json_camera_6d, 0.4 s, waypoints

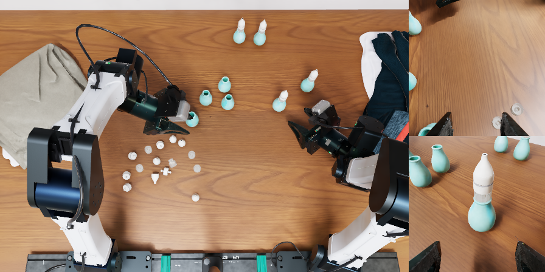R 254 -47 917, -59 -56 58, 78 -58 23, 59. L -44 -28 821, 80 34 50, -19 93 -33, 38. Camera 908, 1 -33 -94
{"right": {"position": [0.254, -0.047, 0.917], "rotation": [-0.201, -0.592, -0.781, 0.784, -0.575, 0.235], "gripper": 0.059}, "left": {"position": [-0.044, -0.028, 0.821], "rotation": [0.573, -0.164, -0.803, -0.192, 0.926, -0.326], "gripper": 0.038}}

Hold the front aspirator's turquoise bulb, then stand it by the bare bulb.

{"right": {"position": [0.254, -0.050, 0.927], "rotation": [-0.201, -0.585, -0.785, 0.776, -0.584, 0.237], "gripper": 0.059}, "left": {"position": [-0.044, -0.028, 0.821], "rotation": [0.572, -0.167, -0.803, -0.190, 0.925, -0.328], "gripper": 0.038}}
